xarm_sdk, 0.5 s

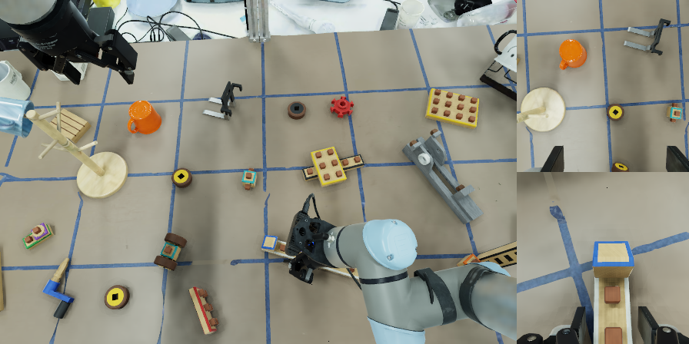R 332 -60 18, 15 47 -87, 95 -32 -1, 50. L 549 248 381, 15 -2 -99, -6 -100 1, 88. Camera 177 -20 802, 42 4 -91, -2 -100 -5
right.set_servo_cartesian([332.0, -60.1, 18.1, -179.6, -29.6, 71.4])
right.set_gripper_position(483)
left.set_servo_cartesian([549.3, 247.6, 380.5, 179.3, -8.7, -3.5])
left.set_gripper_position(850)

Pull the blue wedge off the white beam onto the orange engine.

right.set_servo_cartesian([332.1, -60.1, 18.1, -179.6, -29.6, 71.4])
right.set_gripper_position(85)
